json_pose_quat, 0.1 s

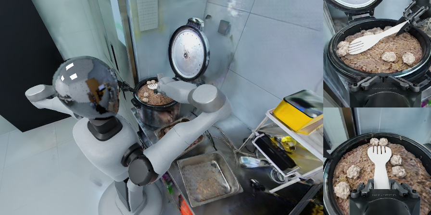R 482 192 311, 35 59 -73, 88 -48 4, 34. L 386 342 289, 62 -50 -61, -63 -78 -1, 0. Camera -105 -402 1019, 50 47 -73, 68 -73 0
{"right": {"position": [0.482, 0.192, 0.311], "rotation": [0.174, -0.796, -0.479, -0.327], "gripper": 0.034}, "left": {"position": [0.386, 0.342, 0.289], "rotation": [0.145, 0.845, -0.299, 0.419], "gripper": 0.000}}

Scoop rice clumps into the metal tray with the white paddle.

{"right": {"position": [0.483, 0.196, 0.310], "rotation": [0.174, -0.796, -0.478, -0.328], "gripper": 0.000}, "left": {"position": [0.384, 0.344, 0.283], "rotation": [0.145, 0.849, -0.297, 0.412]}}
